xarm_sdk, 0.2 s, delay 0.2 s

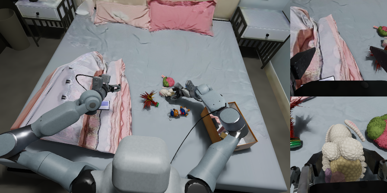R 690 -138 25, 32 69 -64, 91 -42 0, 73. L 551 226 286, 82 -8 -57, -11 -99 -1, 101. Camera -95 -9 1115, 56 3 -83, 8 -100 2
right.set_servo_cartesian([690.2, -138.0, 24.9, 180.0, -49.8, 65.5])
right.set_gripper_position(610)
left.set_servo_cartesian([550.8, 226.4, 286.0, -179.2, -55.5, -6.9])
left.set_gripper_position(850)

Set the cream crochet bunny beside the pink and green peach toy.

right.set_servo_cartesian([691.3, -136.1, 27.2, 179.8, -49.9, 65.6])
right.set_gripper_position(39)
